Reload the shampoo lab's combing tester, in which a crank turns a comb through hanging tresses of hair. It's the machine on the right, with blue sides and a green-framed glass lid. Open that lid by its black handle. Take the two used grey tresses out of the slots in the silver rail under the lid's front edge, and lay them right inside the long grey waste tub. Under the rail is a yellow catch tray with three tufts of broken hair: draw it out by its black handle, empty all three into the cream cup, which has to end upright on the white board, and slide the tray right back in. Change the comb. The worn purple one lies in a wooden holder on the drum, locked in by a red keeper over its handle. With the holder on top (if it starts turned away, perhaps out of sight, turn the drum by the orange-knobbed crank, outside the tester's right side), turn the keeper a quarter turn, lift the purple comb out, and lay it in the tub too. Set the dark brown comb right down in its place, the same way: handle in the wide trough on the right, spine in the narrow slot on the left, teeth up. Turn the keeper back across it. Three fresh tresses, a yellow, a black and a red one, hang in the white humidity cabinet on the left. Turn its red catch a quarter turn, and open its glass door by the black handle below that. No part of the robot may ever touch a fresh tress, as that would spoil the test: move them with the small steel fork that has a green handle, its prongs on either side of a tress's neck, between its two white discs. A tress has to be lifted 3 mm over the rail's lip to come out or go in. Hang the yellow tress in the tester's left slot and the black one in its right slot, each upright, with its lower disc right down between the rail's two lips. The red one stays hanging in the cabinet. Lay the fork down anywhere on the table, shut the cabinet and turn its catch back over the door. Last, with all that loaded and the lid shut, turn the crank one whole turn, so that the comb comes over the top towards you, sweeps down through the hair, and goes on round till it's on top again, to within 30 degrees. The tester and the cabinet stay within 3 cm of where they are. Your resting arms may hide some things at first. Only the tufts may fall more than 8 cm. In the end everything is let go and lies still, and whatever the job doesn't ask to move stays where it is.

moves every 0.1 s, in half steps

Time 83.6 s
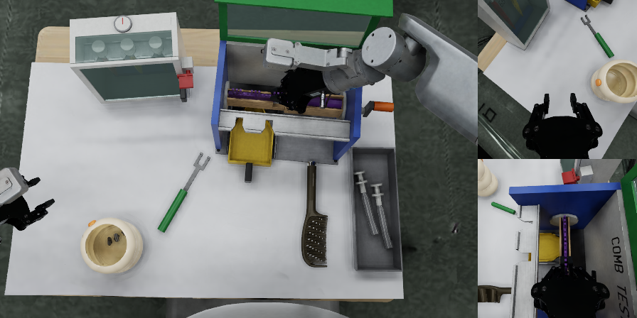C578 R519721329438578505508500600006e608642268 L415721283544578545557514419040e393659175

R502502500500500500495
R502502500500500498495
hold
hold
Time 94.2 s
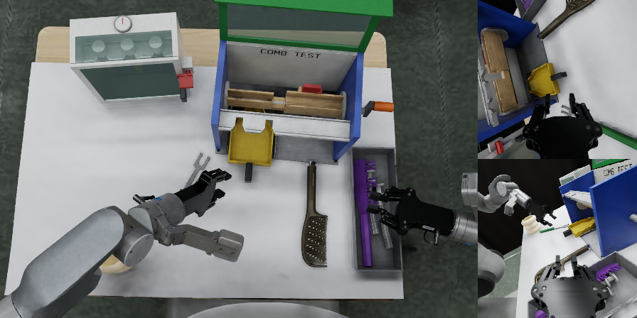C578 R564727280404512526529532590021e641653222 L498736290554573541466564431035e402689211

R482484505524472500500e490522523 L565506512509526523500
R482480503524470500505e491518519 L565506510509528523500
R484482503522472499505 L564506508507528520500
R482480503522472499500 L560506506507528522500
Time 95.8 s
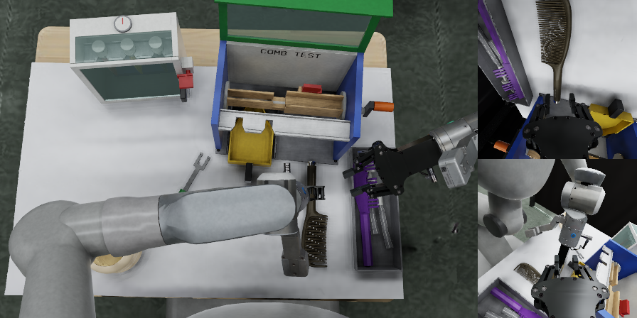C578 R548698283411528465457465583025e635648239 L537743287529593522404529503035e440688261

R478440497530480506500 L510498499502506502500e503450538
R484464497518488503500 L495496512
R488470493516490505500 L498498506
R491470491517488509500e497480508 Le499468520
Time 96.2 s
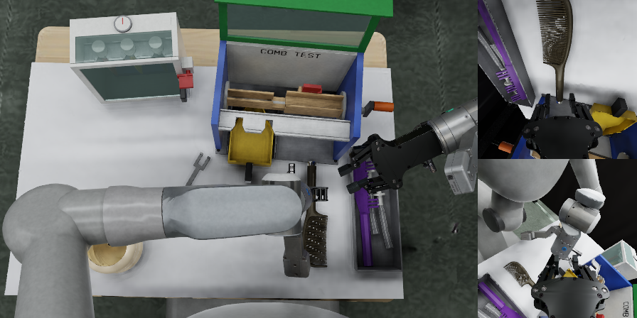C578 R544687283413530461451448570025e634646240 L539742287529593521404528506035e441681266

R490470493515488509500e495478508 Le500458524
R492480495512492505500 L495496510
R494486494510492505500 L498498504
R494488494510494507500 Le503470516
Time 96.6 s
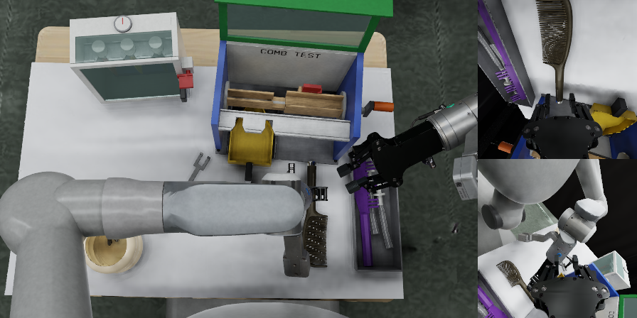C578 R543683282414529459450440562025e634643241 L539743287529593522404528506035e441676269

R496488494508494507500 Le503460520
R496488494506494504500 L499496508
R496490494508494505500
R496490494508494507500
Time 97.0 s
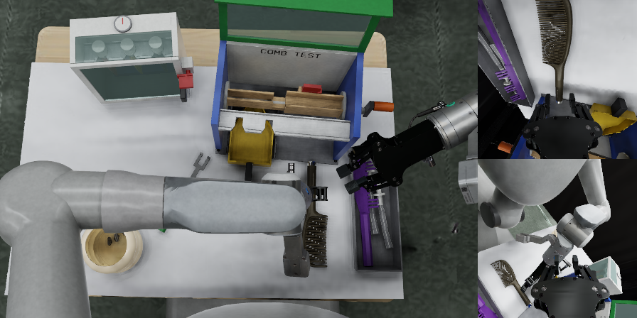C578 R542680281414528457450435558025e634643241 L539742287528593522404528506035e441671271

R496492494506494504500 Le505468514
R498498496 Le505468514
L497496508
hold
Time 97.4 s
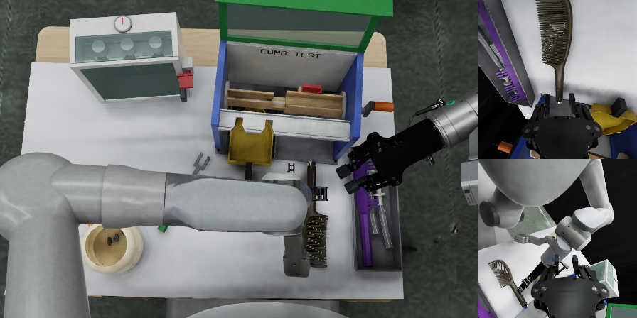C578 R542679281414527456450433555025e634642242 L539742287528593522404528506035e442668273

R500504498
R500504498
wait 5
L504516502
L508530507
L506534506
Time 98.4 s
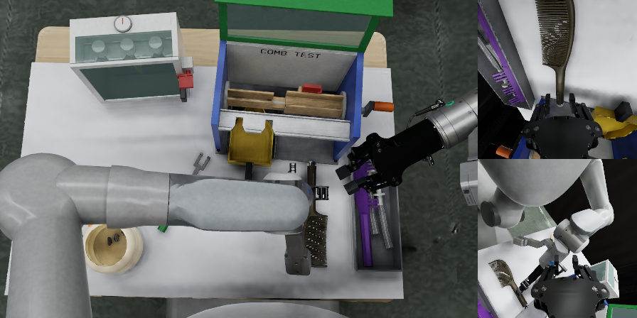C578 R542679281415528456450433555025e633642242 L540746288529593522404528506035e443668273

L504520502e512492505
L504516502e512486507
L503514510
L502516506
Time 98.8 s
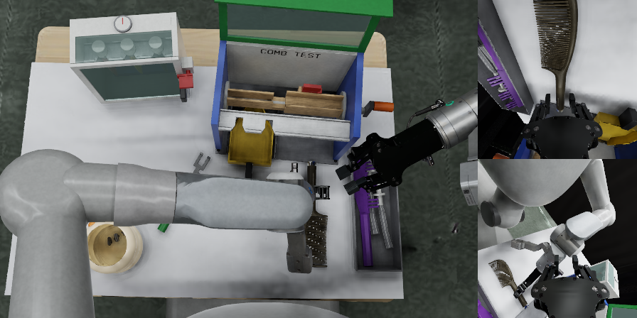C578 R542679281415528456450433555025e633642242 L541749289529593522404528506035e445668274

L502516502
L500512502
L502510502
L502512502
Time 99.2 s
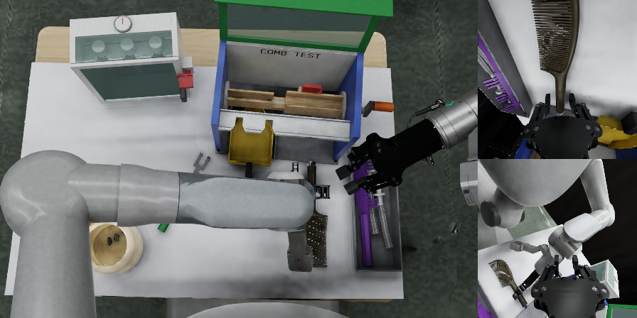C578 R542679281415528456450433555025e633642242 L541751289529593522404528506035e446668273

L502514502
L500510502e508494503
L500506500500500500465e506492504
L500500504502500500465
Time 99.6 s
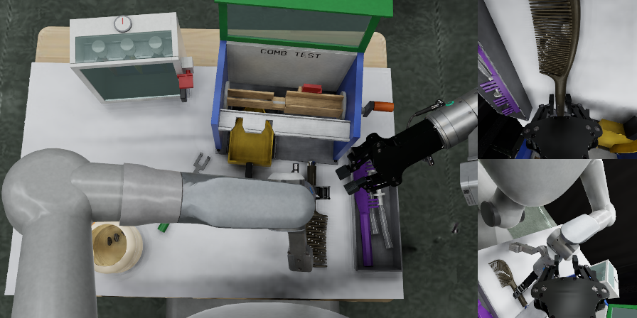C578 R542679281415528456450433555025e633642242 L542753289529593522404528506020e447668274

L500500502500500500478
L500500502500500500483
L498500502500500500483
L498500502500500502483
hold
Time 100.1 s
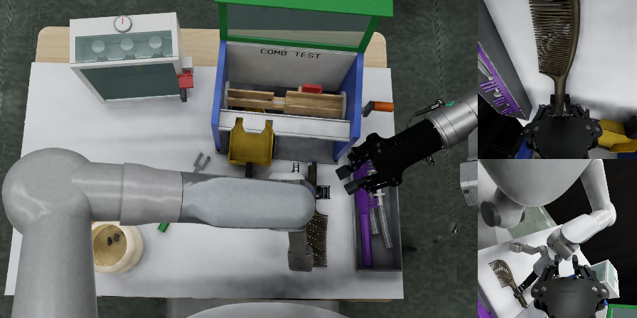C578 R542679281415528456450433555025e633642242 L542753290529593522404528506018e447667274

hold
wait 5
L500472500498500498490
L498444500
L490426499491504487490
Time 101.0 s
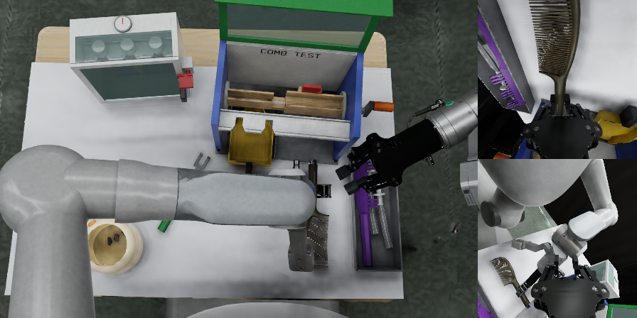C578 R542679281415528456450433555025e633642242 L541746288530593519405530507018e444665274

L480424495483508479490
L470428502481508477490
L472430498479508477490
L470432500479508477490
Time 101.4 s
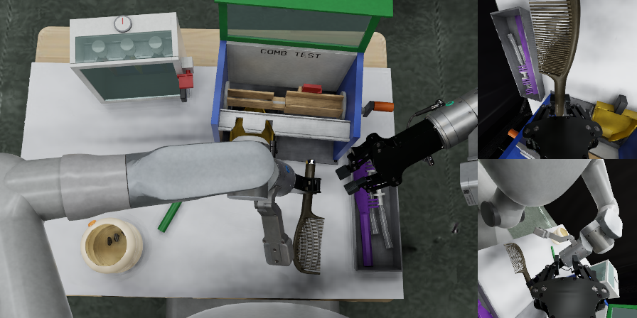C578 R542679281415528456450433555025e633642242 L536731286546589501412546508018e429660271

L470432498479508477490
L470432498479508477490
L472432500479508477490
L470434502479506477490
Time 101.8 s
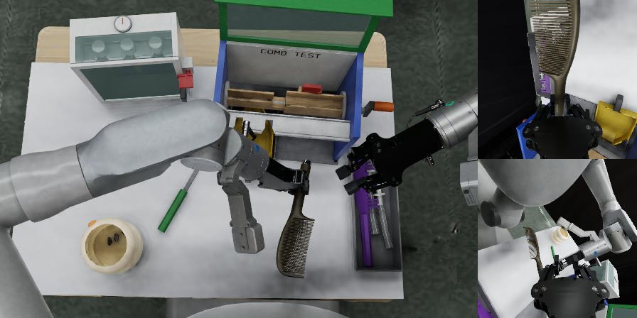C578 R542679281415528456450433555025e633642242 L531717284560578483422562505018e419657267

L470434502479508477490e464502476
L470434500479508477490e471506478
L470436498477508476490
L470438498477508476490
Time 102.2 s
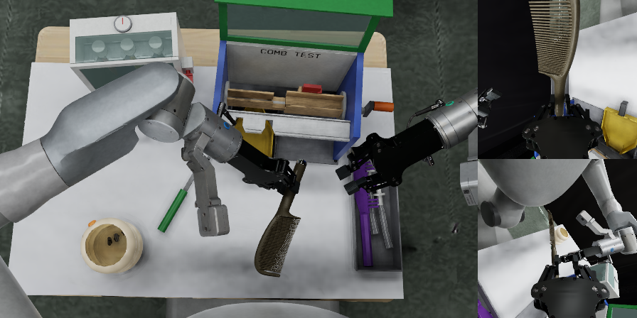C578 R542679281415528456450433555025e633642242 L525702282571561465434575499018e413657263

L470438500479506479490
L482464503489502489490
L494494506
hold
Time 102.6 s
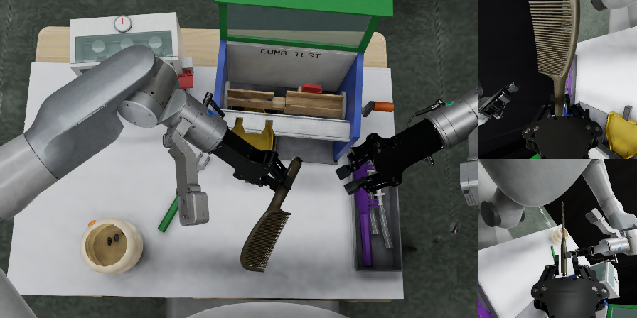C578 R542679281415528456450433555025e633642242 L522696282574554460440580495018e411656262

hold
R475508486502502502500
R450516471502502504500
R442516462501502508500
R442516464501502508500
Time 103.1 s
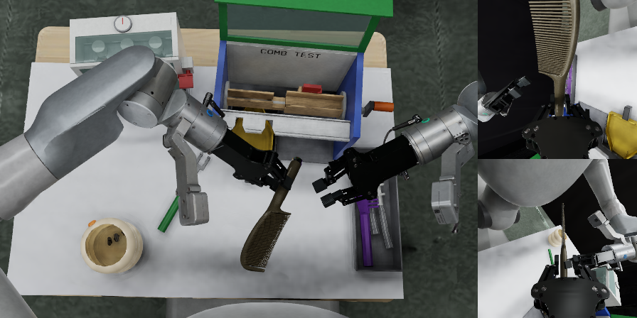C578 R532683275413526458453430554025e634644242 L522696282574554460440580495018e411656262

R446514466502502506500
R452512469
R464506476500500504500e500528496
R471504482e498528496
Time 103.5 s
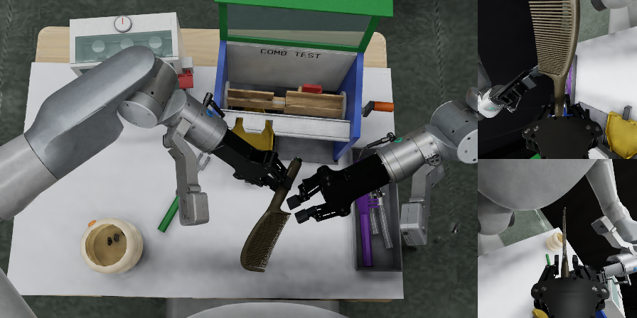C578 R523686270412524459455429554025e633648242 L522696282574554460440580495018e411656262

R475506486
R477504488500502502500
R483502491
R486500493
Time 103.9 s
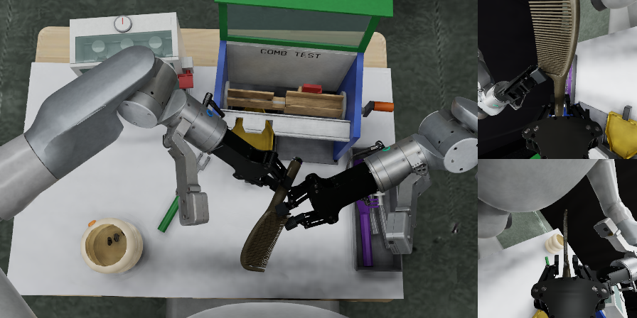C578 R520687268412524460456428554025e633650242 L522696282574554460440580495018e411656262

R486500495
R486498495
R488498495
R488500495
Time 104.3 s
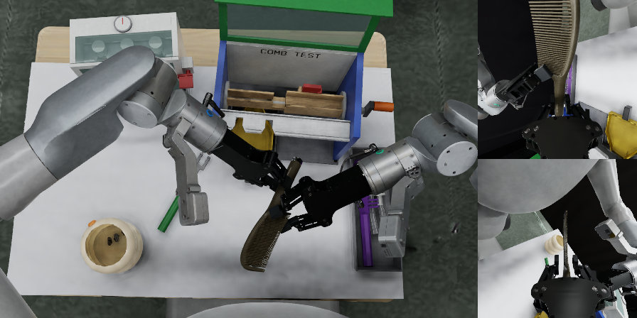C578 R517688267412524460456428554025e632651243 L522696282574554460440580495018e411656262

R488500495
R492498497500500502474
R496496500500500502474e500510498
R500498502500500500486
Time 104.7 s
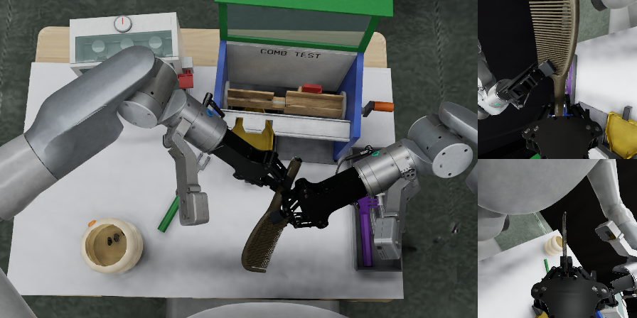C578 R516687266412523459456428554005e632652243 L522696282574554460440580495018e411656262

R500500502500500500495
R500500502500500500495
R500500502500500500495
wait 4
L500500500500502500516
L500500500500502500516
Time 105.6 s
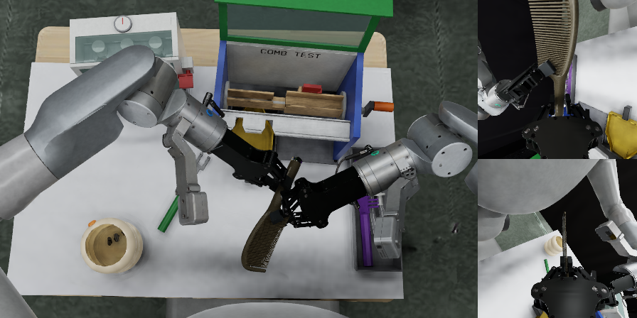C578 R516688266412523459456428554005e632652243 L522696282574554460440580495019e411656262

L500500500500500500513
hold
hold
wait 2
L477484513500498498500
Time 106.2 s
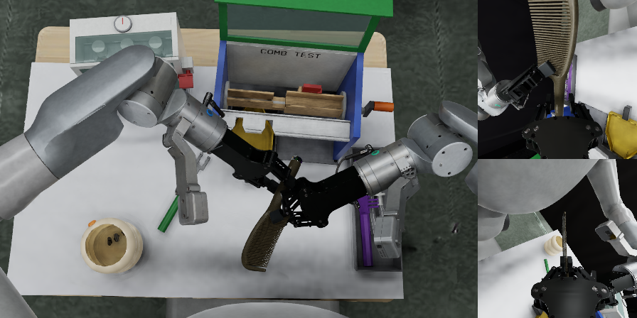C578 R516688266412523459456428554005e632652243 L521695282574553459440580495032e411655261

L454470525498496498500
L456474529
L466490524494482496500
L470502522487470491500
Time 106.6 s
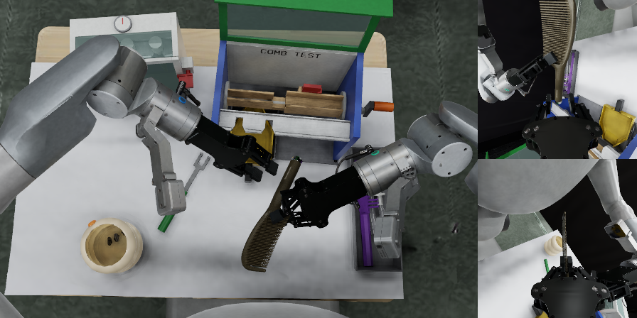C578 R516688266412523459456428554005e632652243 L514691287580549465444581486032e406654257

R504496526492512493495 L469512516483468491500e459532447
R509492553485524485495 L473514514483468489500e463532447
R512490565485526481495 L475516512483468489500
R512488567485526479495 L471518512483468491500
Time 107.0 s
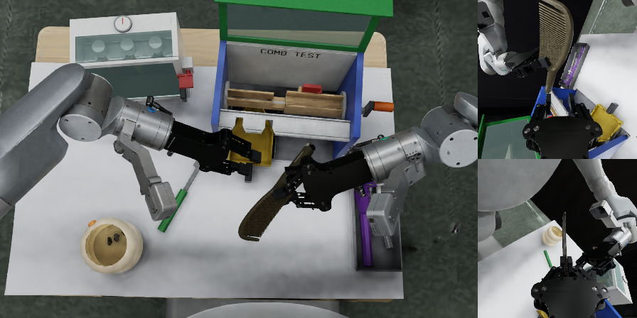C578 R517686275409528469459438566005e633650242 L509693290589540478454582467032e399658248

R510488569485526479495 L473516514485468489500
R509488571487526479496e498494506 L473516514485468491500
R507490571487524477495e493496512 L471516514483468491500
R506490569485522479496 L471516514483468491500
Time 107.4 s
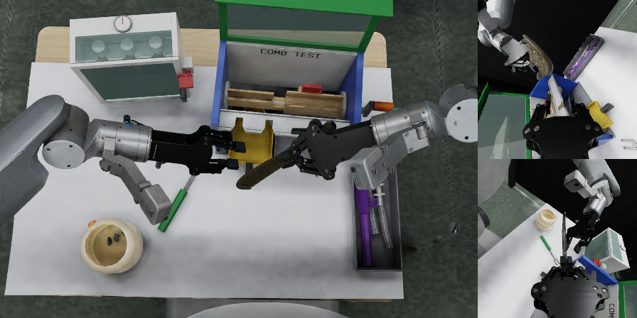C578 R519685291411542484465455582005e632647244 L503696295595530498474580446032e393659236

R506492569487522477496 L471518514483468491500
R504494568488524475496 L473518514483468491500
R502496566487524477496 L473520516483466491500
R502502566487522477496 L473518514483468491500
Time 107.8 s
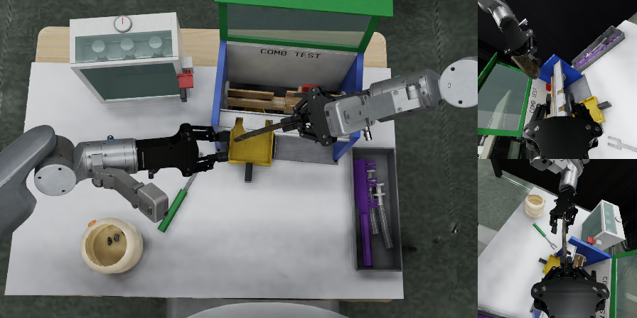C578 R520685306417556495474470592005e628644250 L498699299595524519495574433032e389657228

R502512564485522477496 L471520514483468491505
R498516562485522477496e465496540 L471520516483468491505
R498526558485522477496e463502540 L473520514482468493500
R494532556483524481496 L473518516482468493500
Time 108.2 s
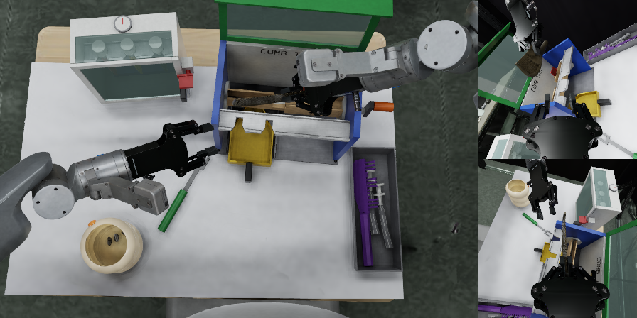C578 R521690319428569501487485598005e621642258 L492702304589522539517565426037e387656222

R495546550483524483496 L475518514485470491500
R493554546483524485496 L477520515485470491500
R494538528489516489496 L486514507488482495500
R495546518490512493496 L488512507490484495500
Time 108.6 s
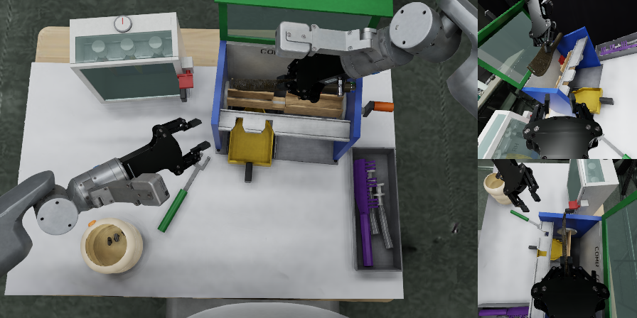C578 R520698327435576504501495600005e614643263 L487705307582521553534557425037e386655219

R495560520488514493496 L483512515488476493500
R495558514490512493496 L487514509488480495500
R496556506496506496496 L485514511486478495500
R500564502e490540501 L479516517485472491500
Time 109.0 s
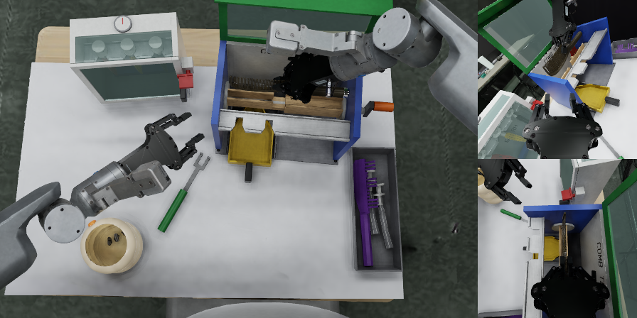C578 R519708329438578505508500600005e611646266 L484707310573523564548549427037e386655219

R500546498e494532500 L479518517485470491500e501514492
R496516496 L481520517483468491500e502518496
L485520515483468489500
L487518515483470491500
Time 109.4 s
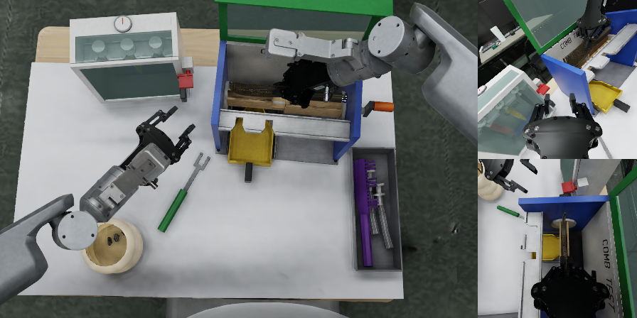C578 R520713329438579505508500600005e611650265 L478711316555528578570536438037e387658218

L489514517483470491500
L491512519485470489500
L491514517485470489500
L491516517485470489500
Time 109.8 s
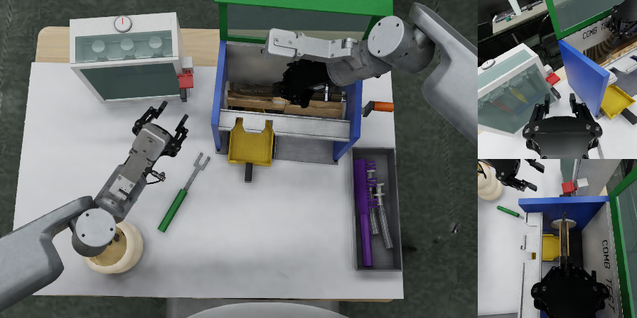C578 R519713329438579505508500600005e611650266 L474715320538535586585523453037e388662222

L495514518485470489500
L495514518485470489500
L497510518485470489500
L497512518487470489500
